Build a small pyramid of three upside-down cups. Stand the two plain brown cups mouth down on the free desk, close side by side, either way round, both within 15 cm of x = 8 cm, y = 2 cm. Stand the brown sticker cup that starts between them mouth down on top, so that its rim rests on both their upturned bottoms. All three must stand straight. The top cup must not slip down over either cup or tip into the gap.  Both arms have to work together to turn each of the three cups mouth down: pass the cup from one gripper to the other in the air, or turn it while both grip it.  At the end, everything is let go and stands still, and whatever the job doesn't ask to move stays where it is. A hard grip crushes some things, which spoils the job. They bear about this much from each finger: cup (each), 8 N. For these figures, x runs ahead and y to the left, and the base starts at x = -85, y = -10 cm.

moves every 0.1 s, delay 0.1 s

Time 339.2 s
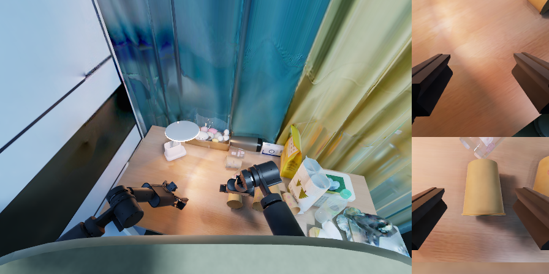C548 R535709354506594534599500483068e561625262 L474702348541582539569501427062e397637257 E500548

Re499503501 Le500504501
Re499503501 Le500504501
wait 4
R501504503
R502508506
R504516512e516500521
R505522516499499500500e520498528
R508523517
R505521515
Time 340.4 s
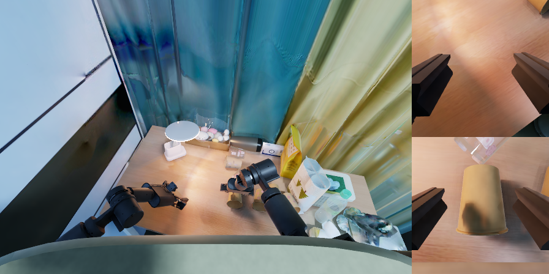C548 R537717359506594533599500484068e566625270 L474702348541582539569501427062e397637257 E500548

R503519511
R501518509e508493519
R501517507e508492520
R502515508
R501511506
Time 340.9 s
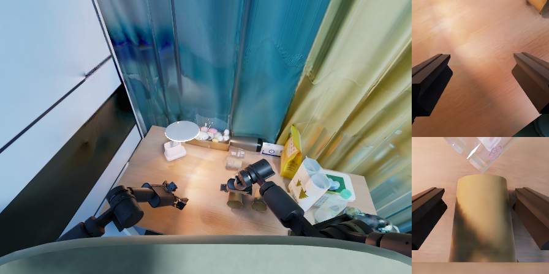C548 R537727364505594533599500484068e568620279 L474702348541582539569501427062e397637257 E500548

R500506504
R500503502500499500495
R500501501500499500495
R500500500500500500495
R500500500500500500495
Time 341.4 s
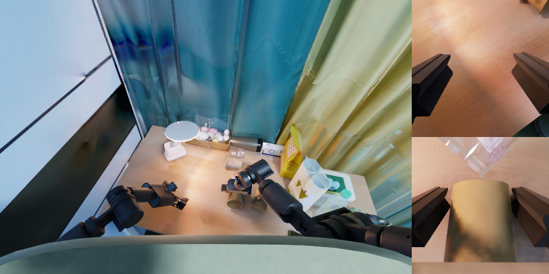C548 R538730365505594533599500485063e567618283 L474702348541582539569501427062e397637257 E500548

R500500500500500500495
R500501500500500500495
hold
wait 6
R500495502 L502499500499500499511
R501490503 L504498499497500497511
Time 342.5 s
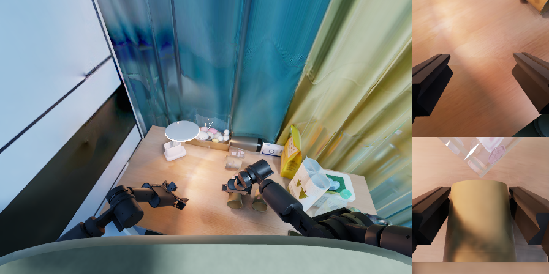C548 R538730365505594533599500485058e568619282 L475702348541582539569500427063e397637257 E500548

R500481503502498500500 L509495498494499494509
R498475501503496501500 L514492496492498492500
R494474495505491502500 L517490495490498489500
R491474491508487503500e533526471 L520489495489497487500
R489478484510484504500e543526468 L521488495488497487500
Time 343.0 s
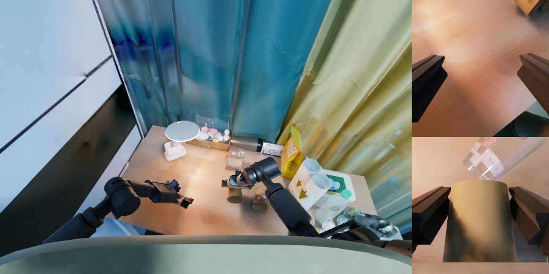C548 R535717366499592540600503495058e574626273 L481698346552580529569480431071e397636261 E500548

R488480482511481505500 L521488494488498487500
R487481480511480505500 L520488495488498487500
R487480481512480505500 L520488495488497487500
R487480481512480505500 L521488495488497488500
R487480481512480505500 L521488495488498488500
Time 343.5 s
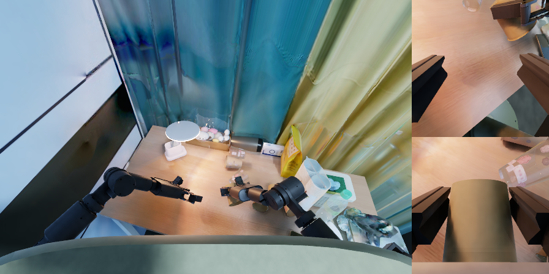C548 R528705358474580554594509532058e597635259 L492693342569571515564450442071e399634266 E500548

R486480481512481505500 L521487495488498487500
R487480481512481505500 L521487495488497487500
R487479481512480505500 L521487495488497487500
R487478482512480505500 L521487495488497487500
R489481485510483504500e536483513 L518489496489498488500e502497508
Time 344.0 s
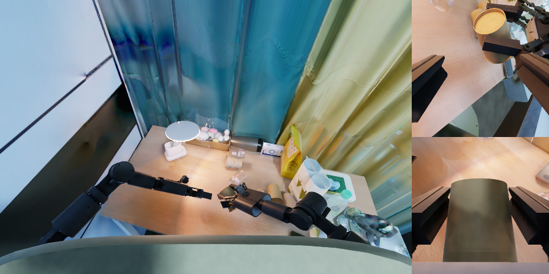C548 R520693348446563556575505566058e621632256 L503687339584555505552425459071e403632270 E500548

R491483487509485504500e529482517 L516490496491498490500e500497508
R493489491506490503500 L511493498494498493500
R497493496503495502500 L507496498496499496500
R498496498502497501500 L503498499
hold
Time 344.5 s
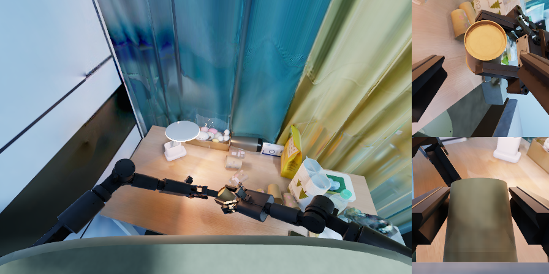C548 R515686342432553550559500581058e633624263 L509683338590543501542414470071e404631273 E500548

hold
hold
hold
L505501500
L509502501
L515503501
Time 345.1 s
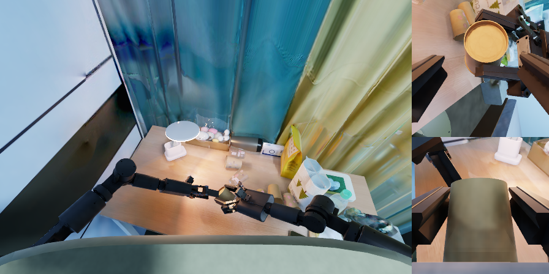C548 R515686342432553550559499581058e634624264 L510683338590543501541414471071e405631273 E500548

L519504501
L518504500500500499495e505496509
L515505500500500499495e502496509
L510505501500500500495
L508504501500500500495
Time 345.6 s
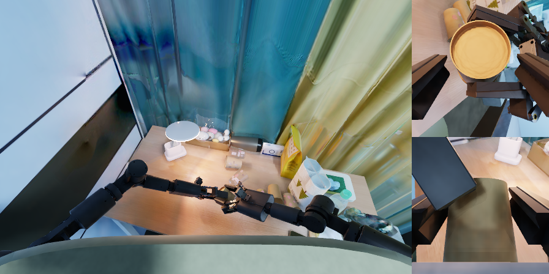C548 R515686342432553550559499581058e634624264 L519686338591542501541413471066e409629277 E500548

L505502501500500500495
L501501500500500500495
L500500500500500500495
L500500500500500500495
L500500500500500500495
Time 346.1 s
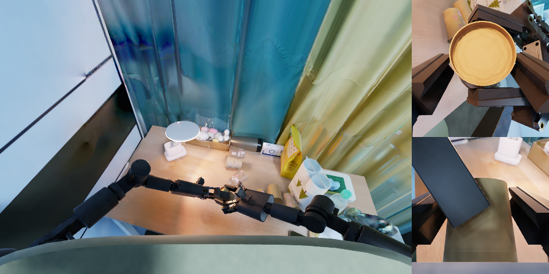C548 R515686342432553550559499581058e634624264 L520686338590543501541414471057e410629277 E500548

hold
hold
hold
R500501500500500500517
R500501500500500500517
R501501500500500500514
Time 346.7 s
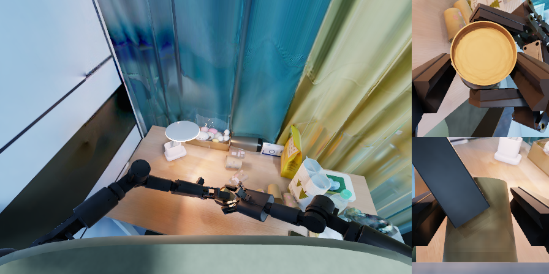C548 R515686342432553550559499581065e634624264 L520686338590543501541414471056e410629277 E500548

hold
hold
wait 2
R503498497
R507495494
R516492491499502499500 L500503499502501501500
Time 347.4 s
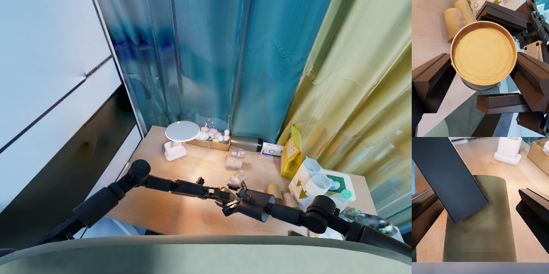C548 R516686342431553550559499581073e635624263 L520686338590543501541414471056e410629278 E500548

R523490490498503499500 L500504498503502502500
R531498495495507498500 L499508496507505505500e491498507
R537504501493511496500 L499513494511507508500e490497509
R541513509491516494495 L497518492514510510500
R543521515489520493495 L498520489516512511500
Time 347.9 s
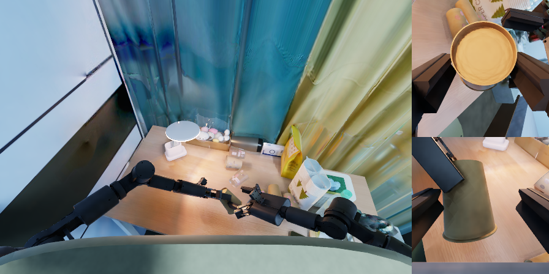C548 R531684340441560554569504572073e639624254 L521689337587549500545422457056e408628280 E500548

R542523517489520493495 L498521489516512512500
R541523517488520494500 L499520491517512512500
R542523519488521493500 L498520491517511512500
R542523518488521493500 L498520491517511512500
R541522519488521494500 L498520490517512512500e504501499
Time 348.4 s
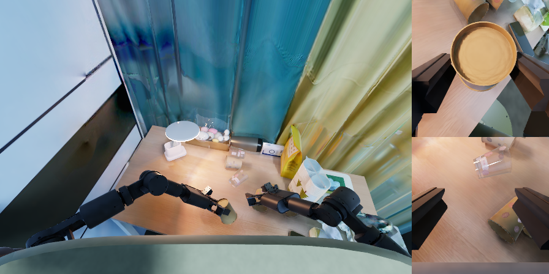C548 R555696349472578556592505539068e628630251 L520700331573568500546450427056e409628280 E500548

R541522519488520494500 L499520491516512511500
R541521519488520493500 L499520491516512511500
R541521519488521493500 L498520490517512512500
R535518517490519494500 L498517491515511511500e517510479
R530515515491516495500 L499515492513509509500e519510475
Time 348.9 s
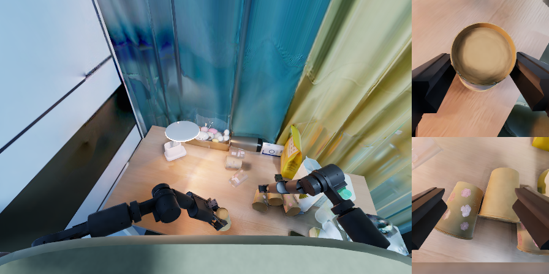C548 R577708359502591542600498501068e614632263 L518711327557582508535485408056e412629278 E500548

R521511510494511497500 L500511494508506506500
R512506507497507498500 L500507496505504504500
R506503503498503499500 L500503499503502502500e507503491
R501500502 Le505503492
R500500501
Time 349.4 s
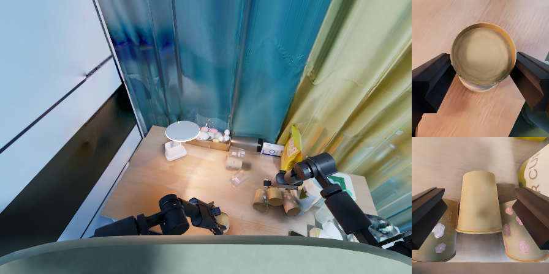C548 R585712363512594533599493486068e608630272 L518715324551585513527499404056e417631271 E500548

hold
hold
R500503501 L500502500
R500506502499500500500 L500504500499499500500
R500512503497500501500 L500507500498499501500
R500516505495500501500 L500509500
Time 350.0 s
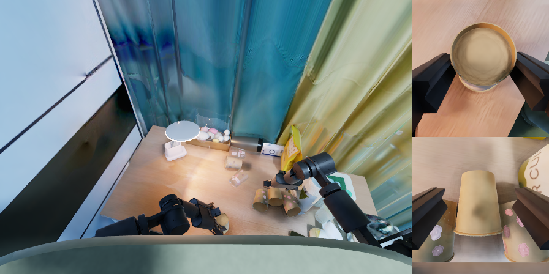C548 R586714363512594531599492486068e607629273 L518716324550585513528498404056e418632270 E500548

R501517506496500501500 L501507500e507501495
R500516507 L500506500e507501494
R501517505 L501504499
R501517505 L500502500
R501517505
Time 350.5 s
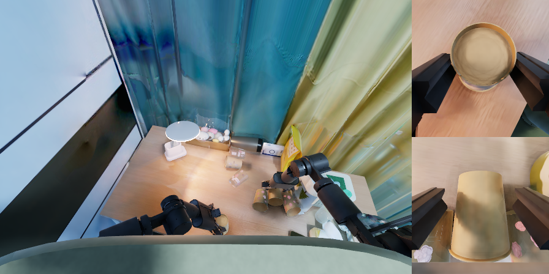C548 R586724366510596527599493487068e603627278 L518719324550586512528497404056e420631270 E500548

R501516505
R501511504
R501507503
R500503502499500500495 L500501500499500500517
R500501500499500500495 L500501500499500500517
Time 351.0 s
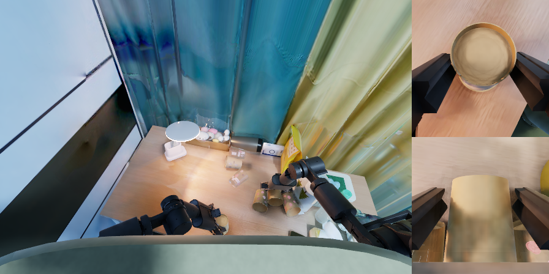C548 R587730367510596527599493487067e601626281 L518719324550586512528497404057e420631270 E500548

R500500501500500500495 L500500500500500500513
R500500500500500500495
R500500500500500500495
R500501500500500500495
hold
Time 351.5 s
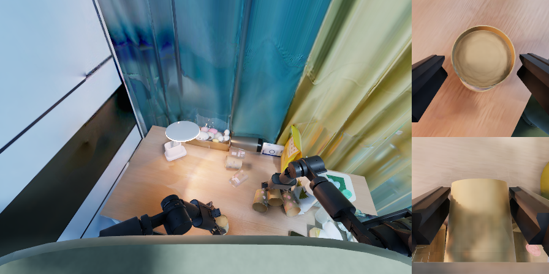C548 R586729368510596527599493487058e601625282 L518719324550586512528497404071e420631270 E500548

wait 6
R500495501 L499496500
R500490501 L497492499
R501478503 L493484499499499499500
R501469505 L490477498
R494465503502498501500 L490475500496497497500
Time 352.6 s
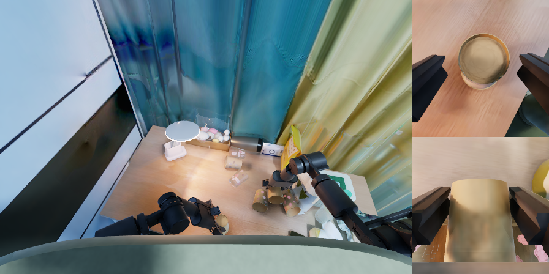C548 R586721369510596526599493487058e603626280 L516711324551585512529496404071e417632269 E500548

R488464500504495501500 L491475502492495495500
R477472492506490503500 L493479506489492492500
R468477488508485505500 L496482509487490490500
R461483482509482505500 L496483509486490490500
R456486480510481506500e513512466 L497483509486490489500
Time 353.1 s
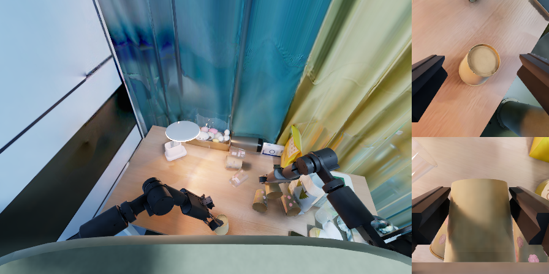C548 R575707367499593538600499504058e610629273 L513702326561579504539475411071e412632271 E500548

R454487479511481506500e513510467 L497483509485489489500
R454486480511481506500 L497484510485489490500e485496511
R454486480511480506500 L497484510486489490500e484496511
R455485480511481507500 L496483510486489489500
R455485480511481507500 L496483510485489489500
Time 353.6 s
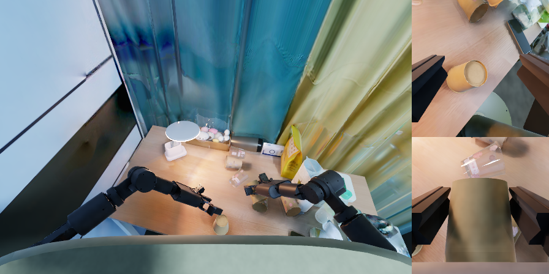C548 R550698357473581551591505541058e619632259 L512693331575566499547445431071e406631274 E500548

R454485480511481506500 L497484510485490489500
R454485480511481506500 L497483510486490489500
R454485480511481507500 L497483509486489490500
R459486482509483506500 L497485508487490491500
R465488485508485505500 L498487507489492491500e492500500
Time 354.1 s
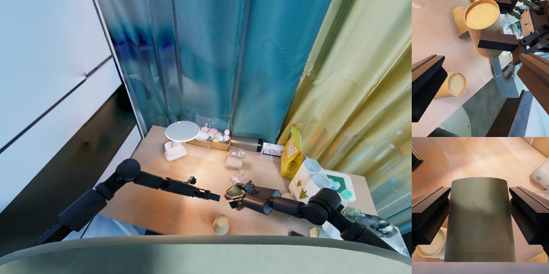C548 R525690346445566551570503572058e626630255 L510683337587549500545421458071e404631274 E500548

R476491491506490504500 L499492505492495494500e492499502
R486495495503494502500e500499503 L498496503495496497500
R493498497501497501500e498501500 L499497502498498498500
hold
hold
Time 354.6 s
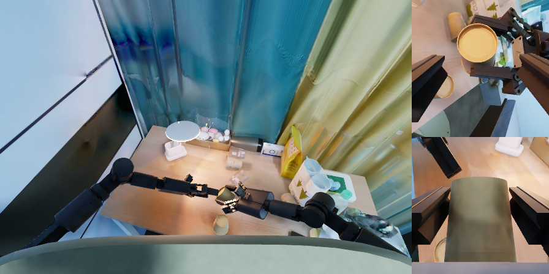C548 R516687342435559547559499581058e629629258 L509681338591542502541413471071e402631273 E500548

hold
hold
L505503500
L509506501
L515509502
L519512501500500501500
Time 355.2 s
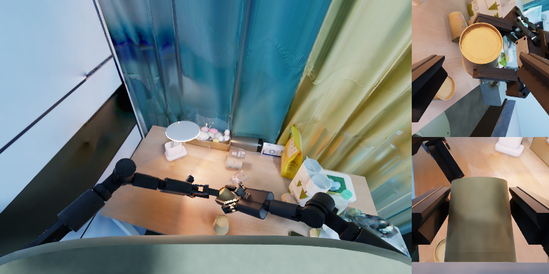C548 R516687342435559547559500581058e629629258 L511683338591542502541413471071e404631274 E500548

L519510501499500501495
L517508501500500500495e507494511
L513505501500500500495e502495510
L508504501500500500495
L504502501500500500495
